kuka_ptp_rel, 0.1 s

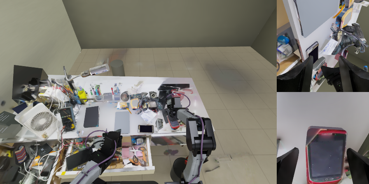R joints -1 111 69 -17 0 -15, 433 -242 22, 51 0 -86, 21 -97 13, 82. L joints -26 51 23 -12 -23 -108, 279 134 119, 81 5 -58, 58 3 81, 44. Camera -88 14 886, 69 -1 -73, -3 -100 -1

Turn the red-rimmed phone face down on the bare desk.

R: PTP_REL {A1 -0.03, A2 0.47, A3 0.19, A4 -0.14, A5 -0.03, A6 -0.12}
R: GRIP(80.6)
L: GRIP(43.7)
